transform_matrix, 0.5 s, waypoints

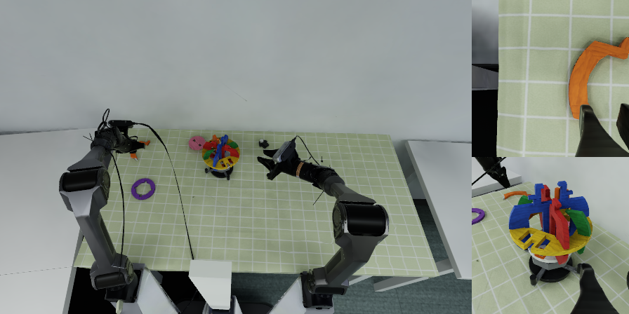R 393 -131 173, 54 77 -34, 82 -57 1, 30. L 484 390 58, 42 5 -91, 4 -100 -4, 23. Camera -128 -32 944, 55 0 -83, 3 -100 2
right matrix: 0.187 0.820 0.542 0.393 0.279 -0.573 0.771 -0.131 0.942 0.007 -0.336 0.173; gripper: 0.030
left matrix: 0.907 0.036 0.419 0.484 0.018 -0.999 0.047 0.390 0.420 -0.035 -0.907 0.058; gripper: 0.023

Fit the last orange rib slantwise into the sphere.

right matrix: 0.188 0.819 0.542 0.393 0.281 -0.574 0.769 -0.130 0.941 0.008 -0.338 0.173
left matrix: 0.921 0.051 0.386 0.486 0.046 -0.999 0.022 0.402 0.387 -0.002 -0.922 0.055
